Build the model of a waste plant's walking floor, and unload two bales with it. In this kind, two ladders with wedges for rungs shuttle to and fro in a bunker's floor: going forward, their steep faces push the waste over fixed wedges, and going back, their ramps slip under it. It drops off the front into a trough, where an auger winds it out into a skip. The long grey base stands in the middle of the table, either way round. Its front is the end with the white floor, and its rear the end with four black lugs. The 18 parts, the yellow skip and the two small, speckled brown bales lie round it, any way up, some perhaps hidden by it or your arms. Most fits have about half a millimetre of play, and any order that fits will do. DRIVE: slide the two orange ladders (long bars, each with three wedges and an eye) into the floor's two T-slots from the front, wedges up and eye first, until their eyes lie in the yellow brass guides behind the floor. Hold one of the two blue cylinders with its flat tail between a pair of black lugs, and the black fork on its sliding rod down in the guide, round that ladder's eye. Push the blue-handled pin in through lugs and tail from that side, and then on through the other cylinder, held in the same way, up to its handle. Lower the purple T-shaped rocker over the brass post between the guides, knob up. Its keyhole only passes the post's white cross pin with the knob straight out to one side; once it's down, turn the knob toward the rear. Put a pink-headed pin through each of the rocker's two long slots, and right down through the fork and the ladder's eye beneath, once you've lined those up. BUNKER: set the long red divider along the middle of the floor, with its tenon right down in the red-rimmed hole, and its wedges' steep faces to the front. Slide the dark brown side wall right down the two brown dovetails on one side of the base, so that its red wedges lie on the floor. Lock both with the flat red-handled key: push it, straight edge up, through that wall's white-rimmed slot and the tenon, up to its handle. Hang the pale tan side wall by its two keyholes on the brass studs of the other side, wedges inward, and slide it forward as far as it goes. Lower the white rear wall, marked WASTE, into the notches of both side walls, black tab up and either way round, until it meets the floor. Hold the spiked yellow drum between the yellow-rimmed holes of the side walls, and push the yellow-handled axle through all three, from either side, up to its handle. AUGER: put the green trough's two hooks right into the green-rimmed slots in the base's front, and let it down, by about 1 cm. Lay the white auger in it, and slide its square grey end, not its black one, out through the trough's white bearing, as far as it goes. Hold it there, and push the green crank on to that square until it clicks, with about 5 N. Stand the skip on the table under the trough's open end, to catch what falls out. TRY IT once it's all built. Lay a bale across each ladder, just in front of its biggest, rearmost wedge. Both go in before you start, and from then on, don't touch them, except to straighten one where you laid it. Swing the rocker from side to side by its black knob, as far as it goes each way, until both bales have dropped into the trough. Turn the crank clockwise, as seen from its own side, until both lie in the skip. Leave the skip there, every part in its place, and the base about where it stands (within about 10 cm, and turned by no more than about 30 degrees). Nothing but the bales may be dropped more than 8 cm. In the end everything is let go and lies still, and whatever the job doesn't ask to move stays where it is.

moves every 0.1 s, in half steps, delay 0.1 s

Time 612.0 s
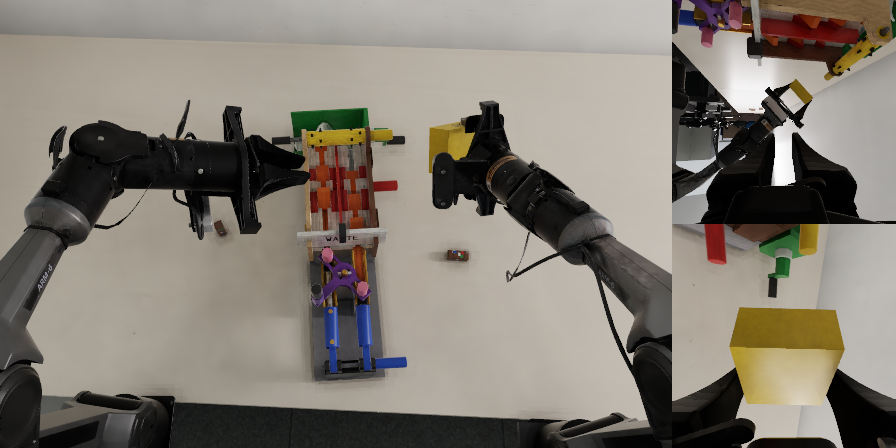C568 R546676359484565574492424565072 L487646330588545516481501598016

R409410515538454504490
R408408509538454506490
R408410499536454506490
R407410491534454508490
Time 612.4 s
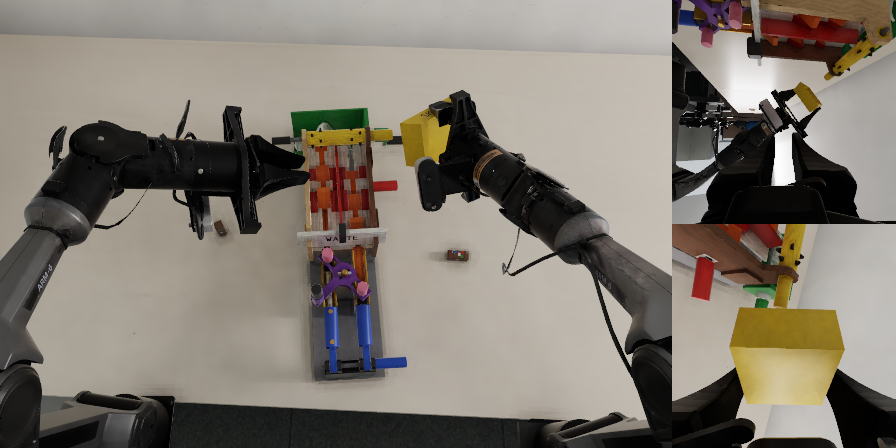C568 R534669361466554577478416549072 L487646330588545516481501598016

R407410485534454506490
R409410479534454506490
R410412469534452506490
R414412463534452508490
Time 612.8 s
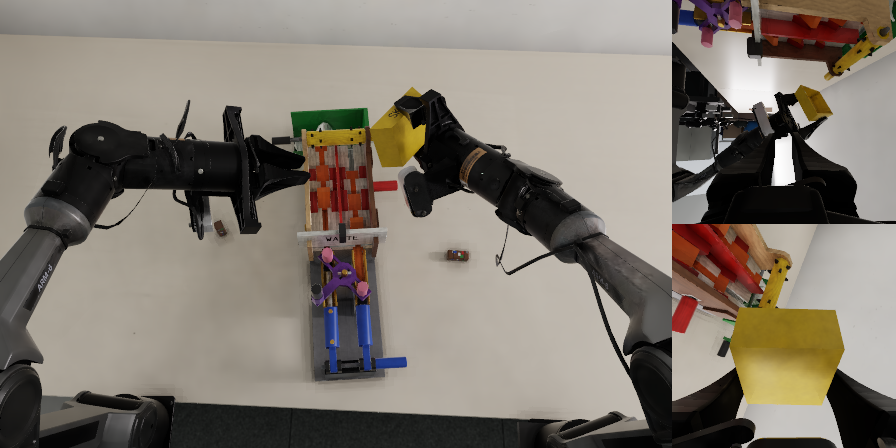C568 R521662358447544573469410532072 L487646330588545516481501598016

R418414456532452508490
R423416454530456506490
R442428463524468507490
R452434466522472507490
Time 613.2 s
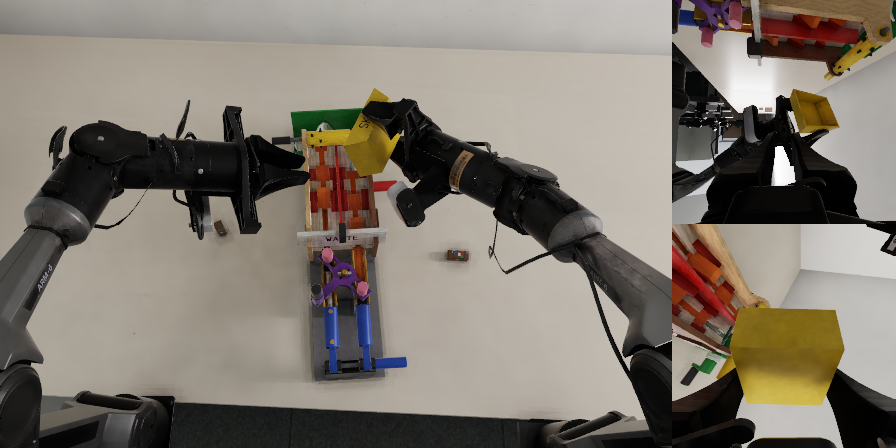C568 R510655353430535562465407513072 L487646330588545516481501598016

R460438470520476507490
R462440470520476507490
R464442472518478507490
R469444476516482507490
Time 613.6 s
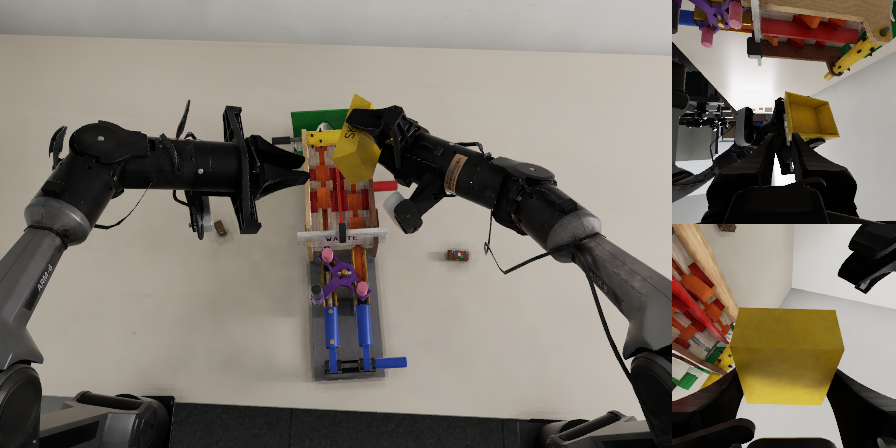C568 R505652348423531555464407503072 L487646330588545516481501598016

R477448483514488507490
R483452489512492507490
R488456493510494507490
R490456495510496507490 L504502500
